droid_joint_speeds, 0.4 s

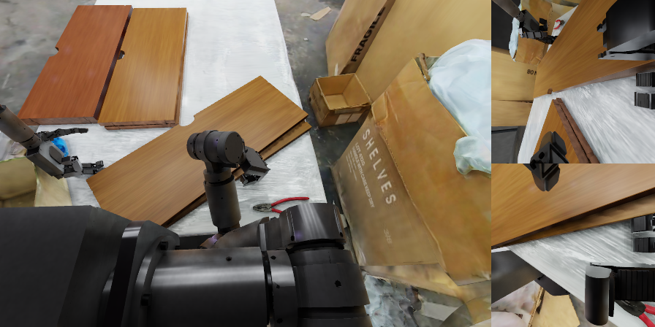R joints -95 125 -131 124 93 118 45, 322 -284 83, -14 63 -76, 24 77 59, 120, tips -60 -29 152, -98 -163 147, -76 -187 143, -6 -90 62. L joints -30 77 -136 85 -136 -68 17, 422 230 108, 61 -76 -22, -55 -20 -81, 121, tips -61 51 146, -92 187 128, -69 211 123, -11 105 32. Camera 27 -297 758, 44 -4 -90, -4 -100 2

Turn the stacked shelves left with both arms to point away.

[0.06, 0.00, 0.09, -0.06, 0.07, -0.04, 0.01, 0.00, 0.000, 0.000, 0.000, -0.001, -0.001, 0.000, -0.002, -0.002, 0.000, 0.000, 0.000, 0.000, -0.01, 0.02, 0.00, 0.01, -0.02, 0.00, -0.08, 0.04, 0.000, 0.000, 0.000, 0.000, 0.000, 0.000, -0.002, 0.003, -0.001, 0.000, 0.000, 0.000]
